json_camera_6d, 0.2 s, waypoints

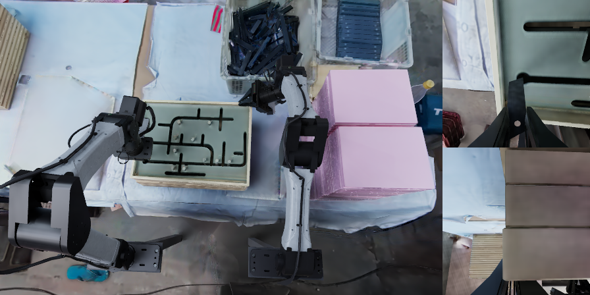R 76 -161 927, -76 15 63, -3 96 -27, 6. L -262 22 815, -14 28 95, 99 9 12, 17. Camera 1006, -1 -28 -96
{"right": {"position": [0.076, -0.161, 0.927], "rotation": [0.650, 0.223, 0.727, -0.031, 0.963, -0.268], "gripper": 0.006}, "left": {"position": [-0.262, 0.022, 0.815], "rotation": [0.049, -0.955, 0.292, 0.989, 0.086, 0.116], "gripper": 0.017}}

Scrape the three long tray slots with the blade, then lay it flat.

{"right": {"position": [0.076, -0.161, 0.927], "rotation": [0.650, 0.224, 0.727, -0.031, 0.963, -0.268], "gripper": 0.000}, "left": {"position": [-0.261, 0.026, 0.818], "rotation": [0.056, -0.947, 0.316, 0.989, 0.096, 0.115], "gripper": 0.000}}
